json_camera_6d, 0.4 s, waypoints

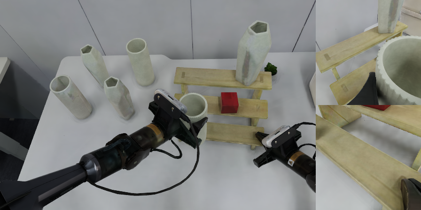R 327 101 817, -38 -37 85, 84 -53 14, 0. L 91 20 681, 71 -37 60, 68 57 -45, 74. Camera 862, -14 -50 -86
{"right": {"position": [0.327, 0.101, 0.817], "rotation": [-0.396, -0.764, -0.510, 0.836, -0.529, 0.144], "gripper": 0.000}, "left": {"position": [0.091, 0.020, 0.681], "rotation": [0.176, -0.729, -0.662, 0.684, 0.574, -0.450], "gripper": 0.074}}

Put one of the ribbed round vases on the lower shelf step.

{"right": {"position": [0.338, 0.124, 0.831], "rotation": [-0.411, -0.811, -0.416, 0.847, -0.509, 0.156], "gripper": 0.000}, "left": {"position": [0.213, 0.008, 0.649], "rotation": [0.193, -0.670, -0.717, 0.552, 0.678, -0.485], "gripper": 0.033}}
